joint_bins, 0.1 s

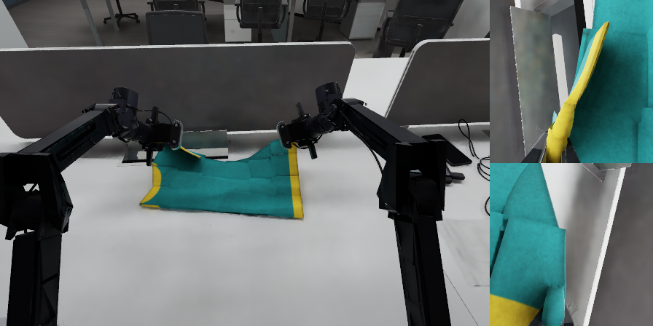R joints 6 135 124 -38 -23 -101, 604 -187 117, 53 45 -72, 71 23 67, 12. L joints -4 135 124 -39 24 95, 601 190 118, 52 -45 -73, -77 13 -63, 12. Camera -35 -5 621, 72 -4 -69, -6 -100 0

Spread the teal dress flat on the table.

128 131 128 130 129 128 0 128 132 130 130 128 129 0
